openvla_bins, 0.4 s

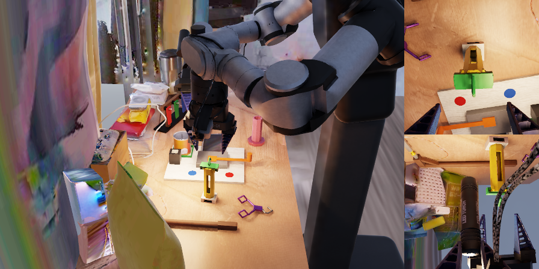R -26 -66 1238, -7 87 -49, 100 4 -7, 20. L 20 38 1108, 0 86 51, -97 -13 21, 67. Camera 759, 0 -86 -51

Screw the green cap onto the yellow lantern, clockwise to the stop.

129 128 128 129 128 127 0 128 144 137 128 128 128 167
